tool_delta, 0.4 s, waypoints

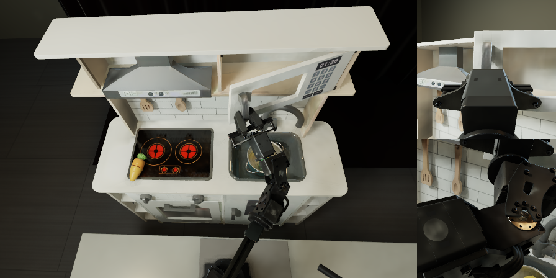R 47 420 297, -37 -34 86, 92 -2 39, 14. Camera 797, -6 86 50, 100 7 0

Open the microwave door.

R523516423522511508497
